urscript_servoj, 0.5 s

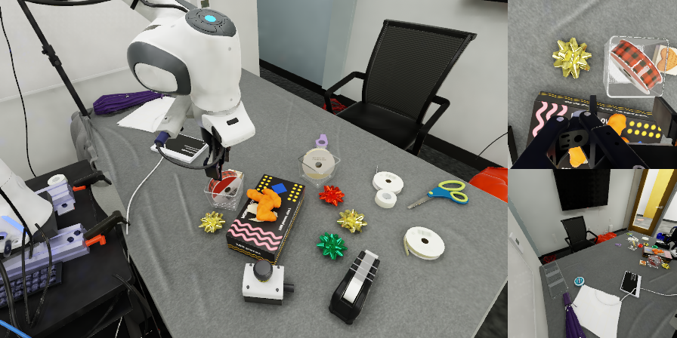R joints -12 16 -23 -123 22 130 -2, 466 -270 187, 0 20 -98, 76 64 14, 59. Camera 274 -713 614, 40 62 -68, 81 -58 -5
servoj([-0.2016, 0.2794, -0.4026, -2.1402, 0.3877, 2.2644, -0.0418])
rq_move(83)

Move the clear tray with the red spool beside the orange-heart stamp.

servoj([-0.1862, 0.2896, -0.4086, -2.1398, 0.3527, 2.2666, 0.0046])
rq_move(0)
